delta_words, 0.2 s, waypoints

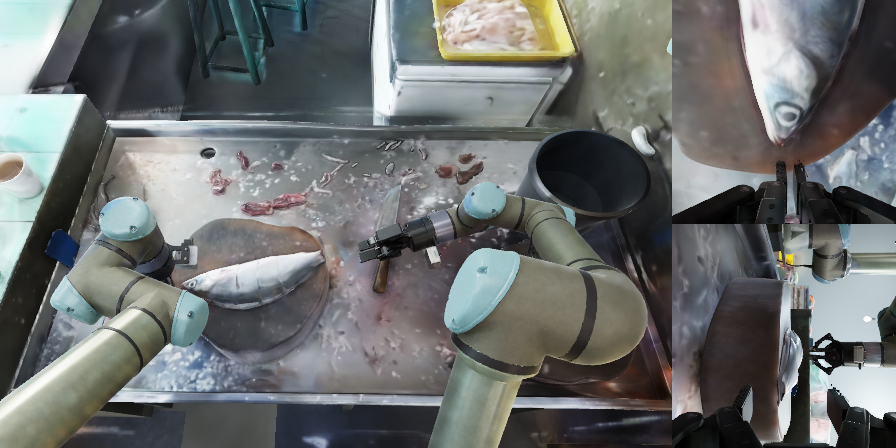R 62 893 398, -96 11 -28, -10 -99 -3, 63. L -375 875 306, -14 99 -2, 13 0 -99, 8. Camera 1015, 0 88 47, 100 0 0

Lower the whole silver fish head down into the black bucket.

R right 0 tipaway 0 open 1 L left 3 down 22 tipaway 0 open 1
